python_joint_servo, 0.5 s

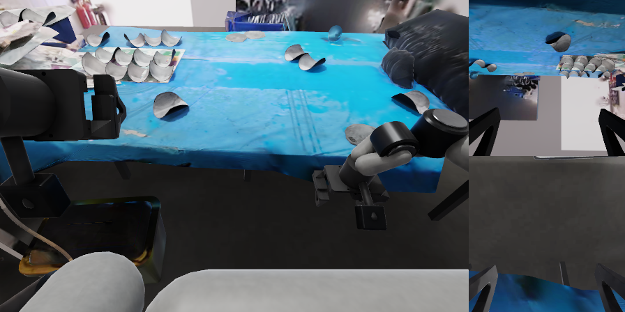R joints -3 73 -6 -141 -25 -50 -92, 355 -184 100, 1 0 -100, 3 100 0, 89. L joints 42 70 120 -142 18 -68 -82, 319 251 369, 78 0 -63, -2 100 -1, 89. Torso joints 560. Base. Camera 64 58 549, 70 -1 -72, 0 -100 1
right.servo_j([-0.054, 1.270, -0.096, -2.467, -0.428, -0.875, -1.604])
right.gripper.move(0.089)
left.servo_j([0.734, 1.229, 2.099, -2.479, 0.309, -1.182, -1.430])
left.gripper.move(0.089)
torso.move(0.560)
base.move(0.000, 0.000, 0.000)

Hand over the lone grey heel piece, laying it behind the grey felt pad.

left.gripper.move(0.090)
base.move(0.025, 0.005, -0.007)
